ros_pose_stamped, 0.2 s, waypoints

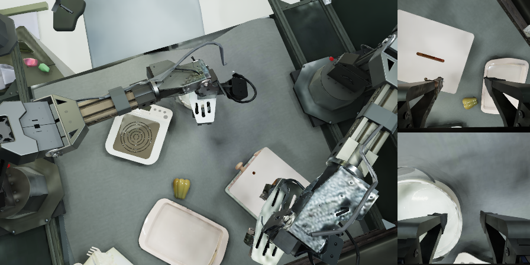R -66 72 58, 0 3 -100, 97 -25 -1, 41. L 241 98 183, 0 -1 -100, 72 -69 1, 60. Camera 150 -3 756, -21 6 -98, 33 95 -1
right_pose: {position: {x: -0.0661, y: 0.0719, z: 0.0580}, orientation: {x: -0.791, y: -0.611, z: -0.007, w: 0.012}}
right_gripper: {position: 0.0408}
left_pose: {position: {x: 0.2411, y: 0.0983, z: 0.1827}, orientation: {x: 0.919, y: 0.394, z: -0.003, w: 0.005}}
left_gripper: {position: 0.0601}

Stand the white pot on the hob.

right_pose: {position: {x: -0.0711, y: 0.0670, z: 0.0449}, orientation: {x: -0.792, y: -0.610, z: -0.009, w: 0.003}}
right_gripper: {position: 0.0398}
left_pose: {position: {x: 0.2412, y: 0.0982, z: 0.1828}, orientation: {x: 0.920, y: 0.393, z: -0.003, w: 0.004}}
left_gripper: {position: 0.0605}
